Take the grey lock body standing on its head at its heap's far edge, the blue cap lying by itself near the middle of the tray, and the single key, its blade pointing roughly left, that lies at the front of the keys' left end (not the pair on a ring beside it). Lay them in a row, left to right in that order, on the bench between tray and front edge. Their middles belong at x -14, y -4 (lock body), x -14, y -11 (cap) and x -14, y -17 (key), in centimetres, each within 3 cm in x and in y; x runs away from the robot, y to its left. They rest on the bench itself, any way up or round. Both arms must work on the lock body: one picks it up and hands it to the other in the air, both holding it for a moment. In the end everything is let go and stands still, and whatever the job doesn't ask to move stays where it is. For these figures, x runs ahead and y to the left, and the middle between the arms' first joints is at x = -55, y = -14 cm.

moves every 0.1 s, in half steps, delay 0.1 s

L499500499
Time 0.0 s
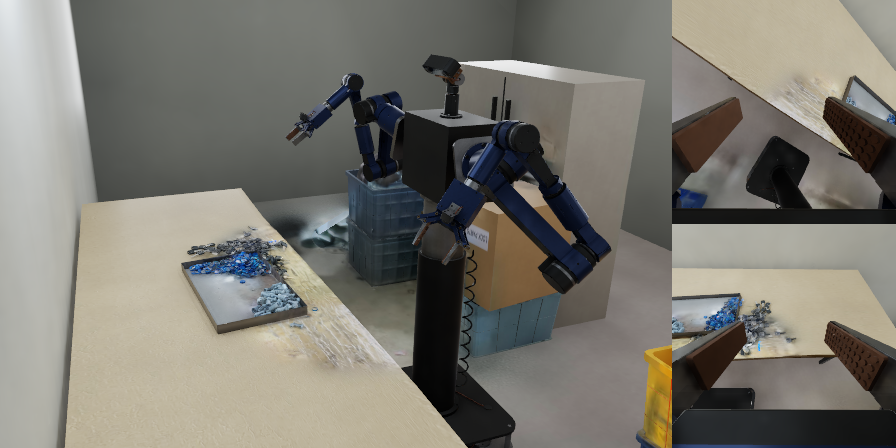C520 R456628817426562474466499594076 L553643582447582479425466556075

R499496496 L498496491500498500500
R499496496 L498492486501494501500
L494490481503492500500
L490486477504490502500
L488484473504490502500
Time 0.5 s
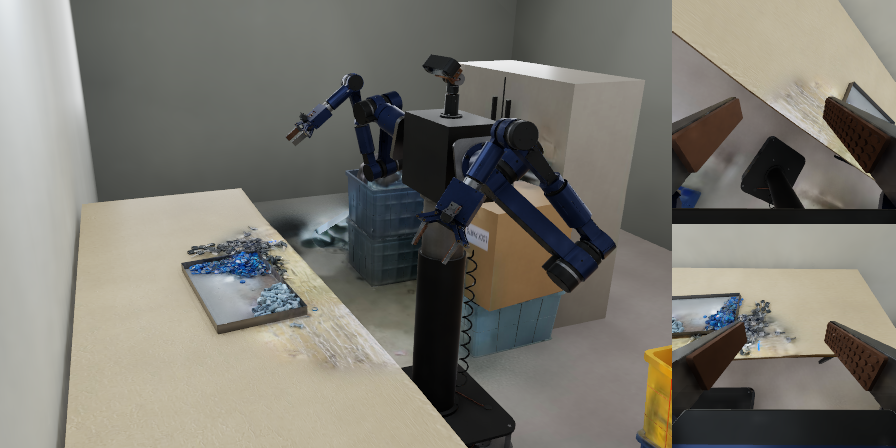C520 R456628817426562474466499594076 L552640578448583478421463548075

L484480468506486500500
L479476468508484500500
L472474469507484502500
L466474469508482500500
L459472473511480500500
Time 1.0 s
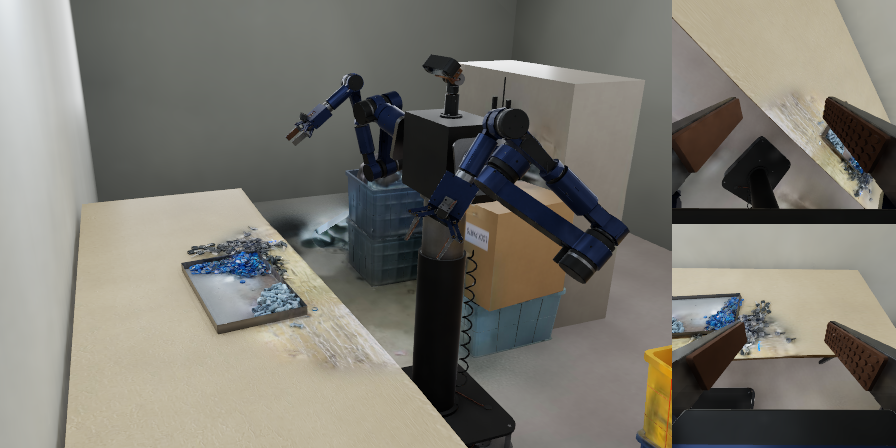C520 R456627817426562474466499594076 L546634571450584478415458531075

L451472477513480502500
L441474483513480502500
L434478490514478501500
L427482497514478501500
L419486506516476499500
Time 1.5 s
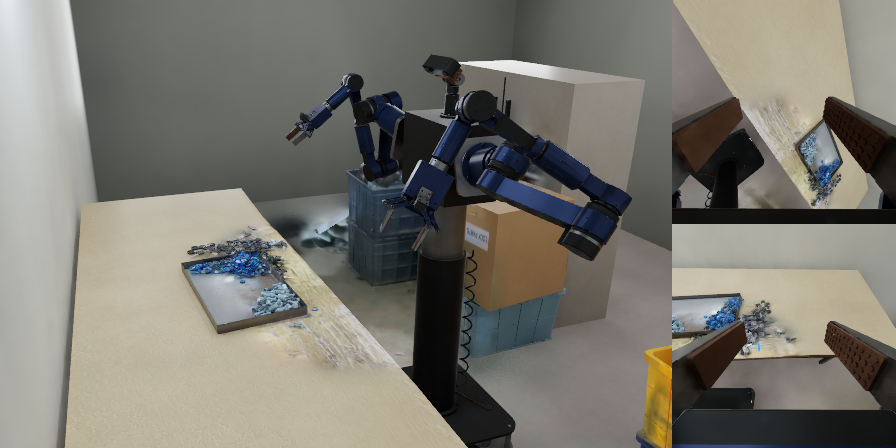C520 R456627817426562474466499594076 L527627567454586480412453499075

L413494518518476499500
L407502526518476499500
L405512536518476499500
L403522548519476497500
L404532558520474495500
